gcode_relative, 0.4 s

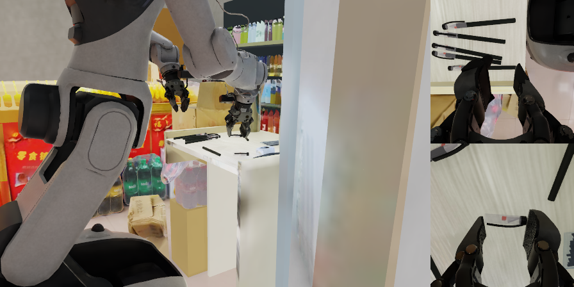R 397 16 34, 7 41 -91, 97 -25 -4, 48. L 259 189 121, 0 -53 -85, -100 1 0, 23. Camera -322 -981 265, 52 83 -21, 85 -53 0

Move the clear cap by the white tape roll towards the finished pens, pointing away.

T1 G91 G1 X-0.6 Y5.9 Z-14.1 A-0.7 B-2.5 C17.8 S37.7
T2 G91 G1 X0.0 Y0.0 Z0.0 A0.0 B0.0 C0.0 S24.3
